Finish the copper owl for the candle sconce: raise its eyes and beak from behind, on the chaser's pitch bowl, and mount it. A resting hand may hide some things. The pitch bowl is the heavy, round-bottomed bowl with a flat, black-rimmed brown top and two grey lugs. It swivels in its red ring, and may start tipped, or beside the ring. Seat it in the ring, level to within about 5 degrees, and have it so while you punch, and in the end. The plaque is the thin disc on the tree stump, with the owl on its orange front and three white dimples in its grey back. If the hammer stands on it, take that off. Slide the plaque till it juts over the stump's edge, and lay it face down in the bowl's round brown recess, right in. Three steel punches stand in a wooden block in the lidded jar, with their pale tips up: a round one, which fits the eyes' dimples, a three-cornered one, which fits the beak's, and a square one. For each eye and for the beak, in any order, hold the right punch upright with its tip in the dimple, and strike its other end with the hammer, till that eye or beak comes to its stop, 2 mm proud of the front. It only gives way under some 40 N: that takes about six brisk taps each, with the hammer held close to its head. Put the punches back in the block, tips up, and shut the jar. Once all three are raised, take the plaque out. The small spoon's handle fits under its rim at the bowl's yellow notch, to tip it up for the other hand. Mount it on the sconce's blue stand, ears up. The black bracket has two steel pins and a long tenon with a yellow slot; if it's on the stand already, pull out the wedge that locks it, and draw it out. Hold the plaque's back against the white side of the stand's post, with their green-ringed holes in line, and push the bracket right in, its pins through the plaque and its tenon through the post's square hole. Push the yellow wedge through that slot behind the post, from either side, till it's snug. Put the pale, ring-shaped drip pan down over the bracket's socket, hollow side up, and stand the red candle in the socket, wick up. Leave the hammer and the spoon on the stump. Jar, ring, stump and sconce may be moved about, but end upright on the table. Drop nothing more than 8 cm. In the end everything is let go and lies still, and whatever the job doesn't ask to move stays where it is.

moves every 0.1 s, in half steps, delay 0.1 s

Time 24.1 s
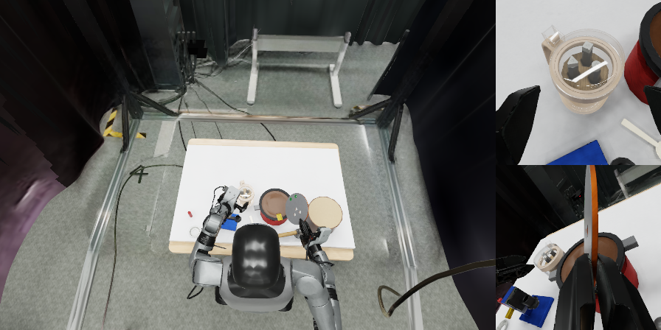C560 R549754339471510595579559518004e560738250 L491770369547558566582499442081e455750299

R469488511495496559497
R469490511495496557497
R471490510496496554497
R473494508496496548497
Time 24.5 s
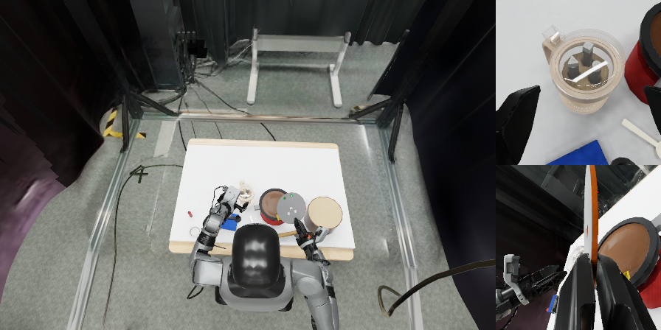C560 R544754339466504594550585514004e559740252 L491770369547558566582499442081e455750299

R475498508496494547497
R469530509490492555497
R463562511485490565497
R465578511483490560497
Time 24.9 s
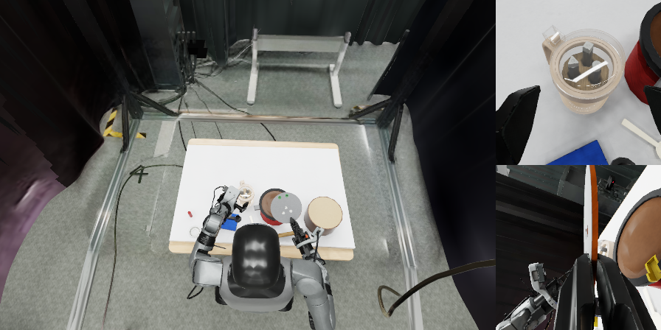C560 R539759341463498593519598510004e557743256 L491770369547558566582499442081e455750299

R470574506484490547497
R480564504488492529497
R486554503493494517497
R490528503498498506497
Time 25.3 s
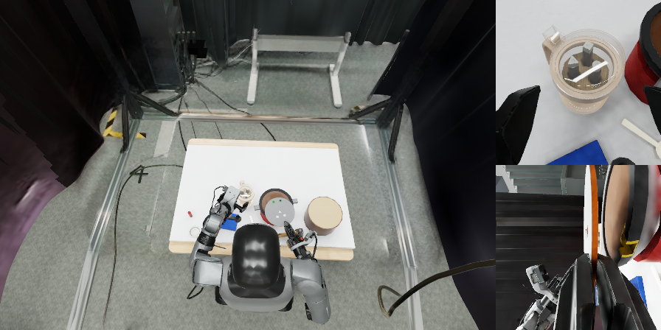C560 R536771341460497592498600503004e556747261 L491770369547558566582499442081e455750299

R490510503
R490494505
R493492507
R493492507
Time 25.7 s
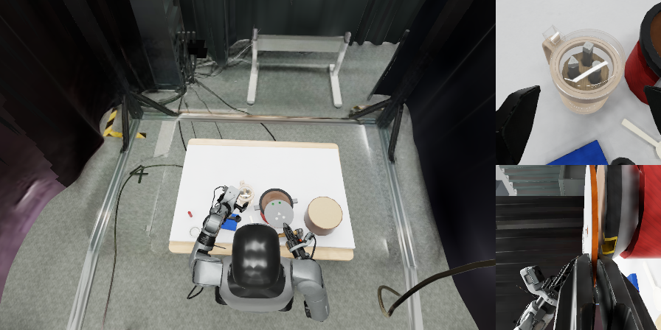C560 R536775341460497592496600501004e555748263 L491770369547558566582499442081e455750299

R493492507
R493492507
R493492507
R493492507
R493490507
R493490507
R491490509
R493490509
R493490509
R493490507
R493490509
R493490509
R493490509
R493490509
R493490507
R492492505
R494494504
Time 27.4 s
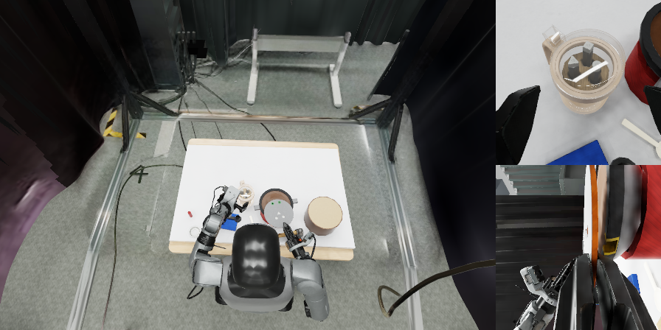C560 R535774341460497592496600502004e555748263 L491770369547558566582499443081e455750300

R496496502
R496496502
R496496502
R496496502 L505508510
R496496502 L509516517
R496496502 L512520519
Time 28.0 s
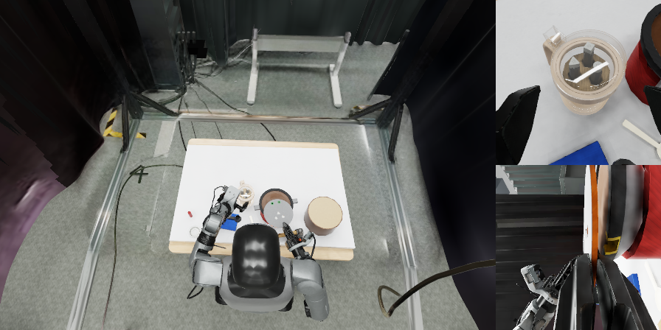C560 R535774341460497591496600502004e555748263 L491771370547558567582499443081e456750300

R496496502 L513518515
R498496502 L511514513
L511512511
L509508509
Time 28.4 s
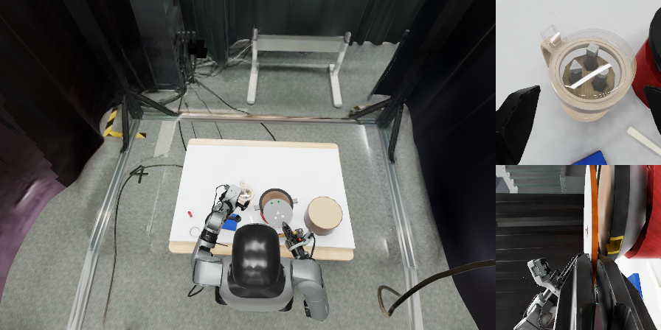C560 R535774341459497591496600502004e555748263 L493774372547558566582499443081e457750301

L511508507
L511508509
L511508507
L508504505
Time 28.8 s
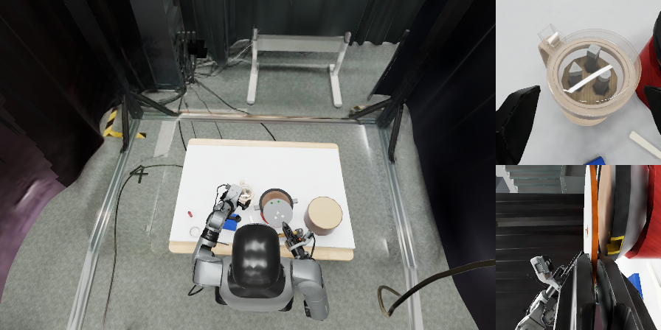C560 R534773342459496591496600502004e555748263 L493776373547558566582499443081e458750302

L506500503
L506498502500502500495
L506498502500502500495
L506498502500502500495
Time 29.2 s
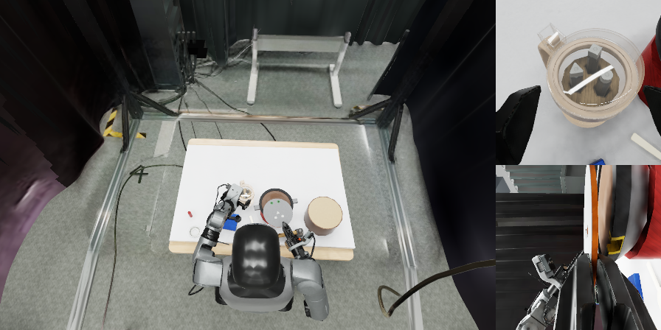C560 R534773342459496591496600502004e555748263 L494776374547558566582499443079e458750302

L506498502500500500495
L504498500500500500495
L504498500500500500495
L502498502500500502495
